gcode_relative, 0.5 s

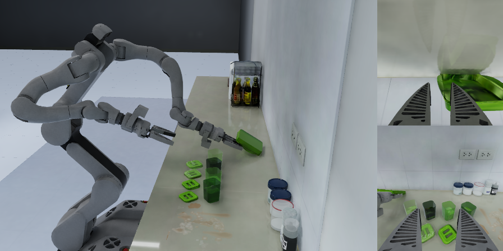R 394 -239 222, 93 5 -37, 6 -100 0, 89. L 722 103 55, 91 0 -42, 0 100 0, 48. Camera 643 -1827 873, -10 93 -34, 99 11 0

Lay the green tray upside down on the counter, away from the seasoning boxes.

T1 G91 G1 X0.0 Y0.0 Z0.0 A0.0 B0.0 C0.0 S90.2
T2 G91 G1 X-23.2 Y0.1 Z-20.0 A0.0 B7.4 C-0.3 S50.2
